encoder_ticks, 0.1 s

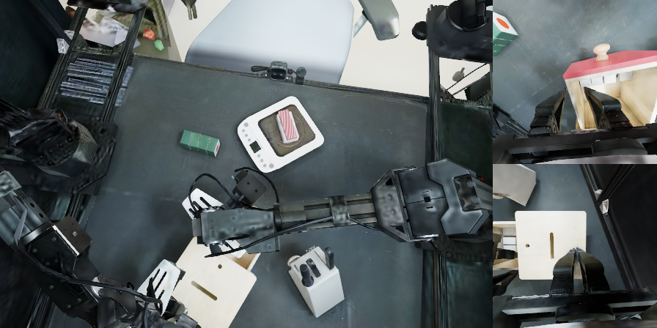R joints -45 8 18 18 38 -34, 293 -108 121, 17 45 -88, 93 -36 -1, 0. L joints 15 46 -37 -8 80 139, 113 -79 54, -14 -4 -99, 54 83 -11, 34. Camera 178 -6 745, -29 -4 -96, -16 99 0
1534,2137,2253,2255,2484,1662,0,2220,2576,1629,1952,2959,3625,34

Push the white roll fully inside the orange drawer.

1534,2147,2254,2251,2490,1662,0,2218,2574,1631,1952,2957,3629,34
